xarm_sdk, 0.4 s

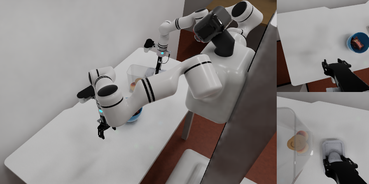R 412 -310 51, 6 2 -100, 28 -96 0, 61. L 322 300 153, -1 0 -100, -16 -99 0, 62. Camera -136 744 1006, 40 -60 -70, -83 -56 0
right.set_servo_cartesian([412.0, -310.4, 50.6, -179.9, -3.8, 16.3])
right.set_gripper_position(835)
left.set_servo_cartesian([322.4, 299.9, 152.7, -179.9, 0.4, -9.3])
left.set_gripper_position(846)

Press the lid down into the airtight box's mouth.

right.set_servo_cartesian([412.3, -310.5, 52.1, -179.9, -3.9, 16.3])
right.set_gripper_position(273)
left.set_servo_cartesian([322.4, 300.1, 152.6, -179.9, 0.4, -9.2])
left.set_gripper_position(850)
